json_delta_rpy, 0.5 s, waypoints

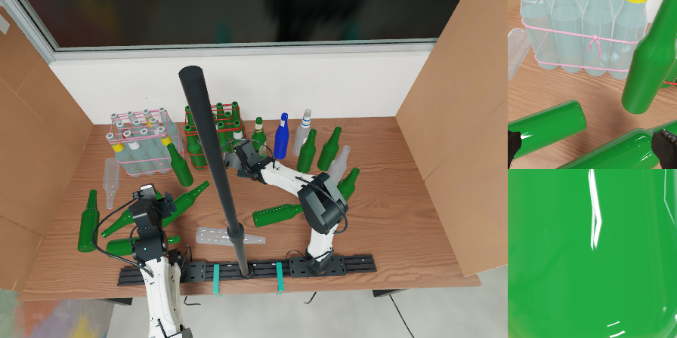R 396 -1 162, 69 23 -68, 72 -20 66, 66. L 215 319 212, 86 28 -43, 30 -95 -1, 90. Camera -200 -23 1008, 55 -1 -84, -4 -100 -1

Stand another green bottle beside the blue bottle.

{"right": {"position": {"x": 8.5, "y": -48.8, "z": -5.8}, "rotation": {"roll": 16.2, "pitch": -2.3, "yaw": -19.6}, "grip": 0.27}, "left": {"rotation": {"roll": 0.0, "pitch": 0.1, "yaw": 0.0}, "grip": 0.99}}
